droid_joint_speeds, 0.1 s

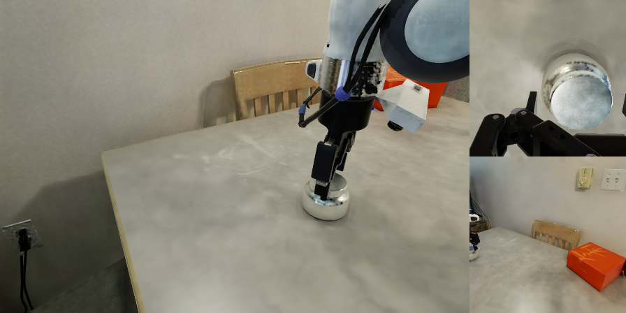R joints 27 32 0 -113 -1 146 -1, 540 285 59, 0 0 -100, -46 89 0, 88. Camera 262 627 353, 76 -41 -51, -48 -88 -1

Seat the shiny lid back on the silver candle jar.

[0.00, -0.31, 0.01, -0.10, 0.00, -0.21, 0.00, 0.00]
